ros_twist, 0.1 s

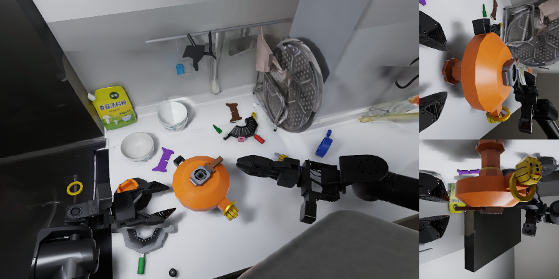R 437 -94 159, 48 88 0, 0 0 100, 20. L 416 129 77, 11 -93 -34, -99 -12 0, 66. Camera 143 81 766, 54 -15 -83, -26 -97 0

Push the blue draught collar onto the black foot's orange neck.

right_twist: {linear: {x: -0.009, y: -0.013, z: -0.015}, angular: {x: -0.56, y: 0.36, z: -0.15}}
right_gripper: {position: 0.052}
left_twist: {linear: {x: 0.000, y: 0.000, z: 0.000}, angular: {x: 0.00, y: 0.00, z: 0.00}}
left_gripper: {position: 0.066}
